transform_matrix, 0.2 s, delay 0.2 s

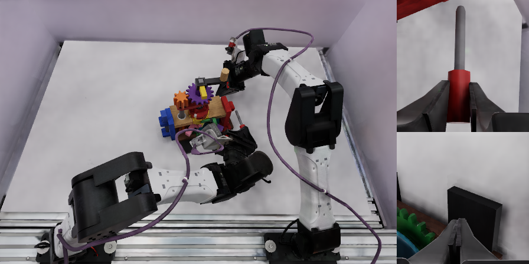R 495 -92 49, 17 65 -74, 24 -76 -61, 0. L 309 -147 113, 98 -3 -19, 14 -51 85, 16. Camera -2 3 704, 46 -3 -89, 0 -100 3
right matrix: 0.955 0.244 0.166 0.495 0.081 -0.757 0.648 -0.092 0.284 -0.606 -0.743 0.049; gripper: 0.000
left matrix: 0.123 0.145 0.982 0.309 0.861 -0.507 -0.033 -0.147 0.493 0.850 -0.187 0.113; gripper: 0.016

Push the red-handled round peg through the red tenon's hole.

right matrix: 0.962 0.241 0.127 0.487 0.086 -0.712 0.696 -0.084 0.258 -0.659 -0.706 0.026
left matrix: 0.142 0.152 0.978 0.306 0.825 -0.564 -0.032 -0.139 0.547 0.811 -0.206 0.100; gripper: 0.000
